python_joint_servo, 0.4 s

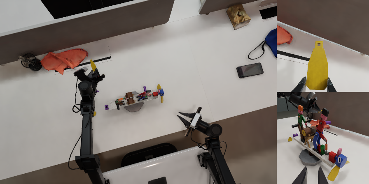R joints -9 54 15 36 -55 -4, 285 -202 204, 69 72 -6, 72 -69 0, 16. L joints -10 125 112 -13 6 -30, 633 181 201, 84 -26 -48, 1 -87 49, 27. Camera 277 27 1353, 16 -4 -99, -26 -97 0
right.servo_j([-0.159, 0.946, 0.264, 0.630, -0.954, -0.062])
right.gripper.move(0.016)
left.servo_j([-0.170, 2.190, 1.958, -0.235, 0.112, -0.518])
left.gripper.move(0.027)

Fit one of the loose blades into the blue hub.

right.gripper.move(0.017)
left.servo_j([-0.356, 2.073, 1.911, -0.132, 0.019, -0.925])
left.gripper.move(0.000)
